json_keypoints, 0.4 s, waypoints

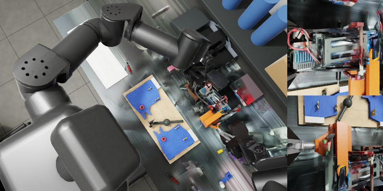R 438 -220 159, 1 41 -91, 100 0 2, 10. L 490 10 139, 0 -41 -91, -100 -1 0, 76. Camera 157 -29 1026, 10 16 -98, 84 -55 0
{"right": {"points": [436.7, -269.5, 268.7, 423.3, -220.4, 158.9, 453.4, -220.4, 159.4]}, "left": {"points": [489.6, 59.0, 248.0, 442.1, 9.2, 138.5, 538.2, 10.2, 138.6]}}

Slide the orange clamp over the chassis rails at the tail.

{"right": {"points": [455.6, -267.5, 269.4, 447.7, -218.4, 159.7, 467.7, -218.4, 160.1]}, "left": {"points": [489.7, 59.0, 248.0, 462.8, 9.4, 138.6, 517.5, 10.0, 138.5]}}
